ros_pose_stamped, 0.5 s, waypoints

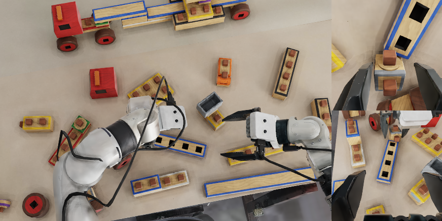R 270 -133 107, 13 85 -50, 99 -12 6, 69. L 309 36 28, -2 -4 -100, -100 -4 3, 47. Camera 70 17 929, 31 -3 -95, -10 -100 0
right_pose: {position: {x: 0.2700, y: -0.1328, z: 0.1073}, orientation: {x: -0.637, y: -0.588, z: -0.389, w: 0.310}}
right_gripper: {position: 0.0694}
left_pose: {position: {x: 0.3094, y: 0.0361, z: 0.0281}, orientation: {x: 0.721, y: -0.692, z: 0.006, w: 0.023}}
left_gripper: {position: 0.0474}

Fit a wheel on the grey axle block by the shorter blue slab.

right_pose: {position: {x: 0.2700, y: -0.1328, z: 0.1073}, orientation: {x: -0.637, y: -0.588, z: -0.390, w: 0.309}}
right_gripper: {position: 0.0700}
left_pose: {position: {x: 0.3156, y: 0.0408, z: 0.0659}, orientation: {x: 0.728, y: -0.686, z: 0.009, w: 0.013}}
